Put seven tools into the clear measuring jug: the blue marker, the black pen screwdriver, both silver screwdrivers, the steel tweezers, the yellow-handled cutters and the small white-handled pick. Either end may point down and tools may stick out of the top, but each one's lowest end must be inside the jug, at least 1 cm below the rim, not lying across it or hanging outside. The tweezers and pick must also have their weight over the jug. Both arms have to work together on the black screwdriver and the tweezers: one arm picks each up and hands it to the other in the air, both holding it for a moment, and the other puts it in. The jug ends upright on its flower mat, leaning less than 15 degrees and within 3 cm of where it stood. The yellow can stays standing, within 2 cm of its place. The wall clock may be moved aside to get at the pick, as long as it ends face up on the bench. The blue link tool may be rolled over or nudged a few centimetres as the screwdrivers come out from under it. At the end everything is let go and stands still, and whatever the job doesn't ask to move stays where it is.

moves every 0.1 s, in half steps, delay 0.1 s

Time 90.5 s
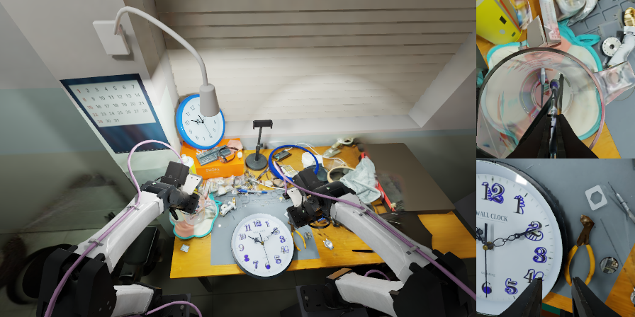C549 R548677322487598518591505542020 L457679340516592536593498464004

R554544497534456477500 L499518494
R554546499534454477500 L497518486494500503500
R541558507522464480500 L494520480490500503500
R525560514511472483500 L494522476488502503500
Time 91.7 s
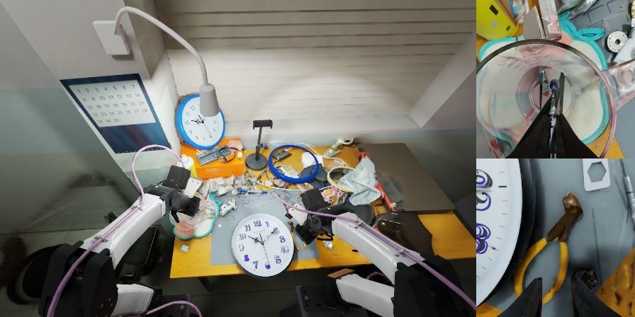C549 R556695319494598518577493563020 L456681339516593534593498463004

R505520512491498491500
R505516510495498492500
R507510507497498494500
R507506507
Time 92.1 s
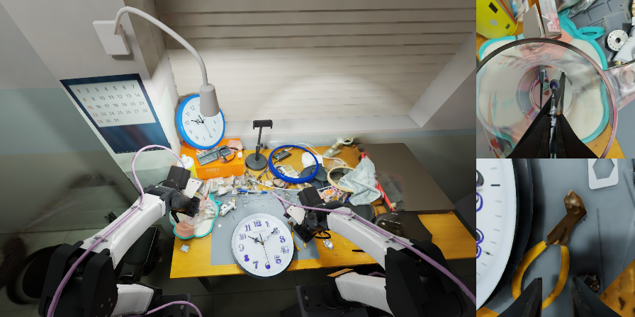C549 R556697320495599514577495564020 L456681339515593534593498463004

R507506507
R507506507501498494500
R507506507501498494500
R506506505
R504504504
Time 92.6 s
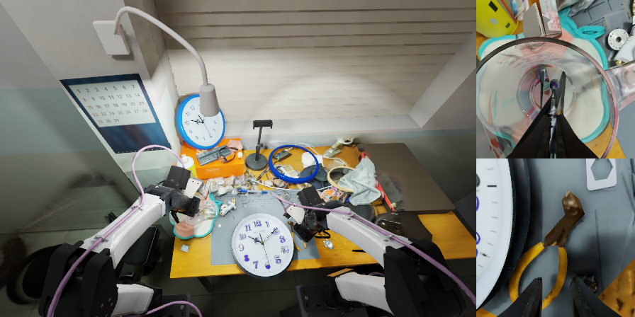C549 R556698320496599514576493564020 L456681338515593534593498463004

hold
hold
hold
hold
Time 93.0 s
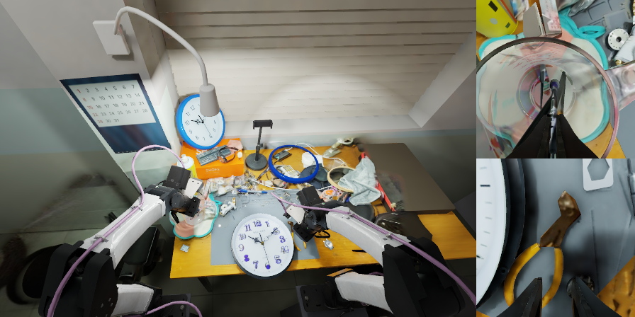C549 R557698321497599515576492564020 L456681338515593534593498463004

hold
R504502500496504500500 L500498502500500500524
R508504503496508500500 L500498500500500500524
R506518501488508497500 L500498502500500500515
R504530500482506496500 L500496502
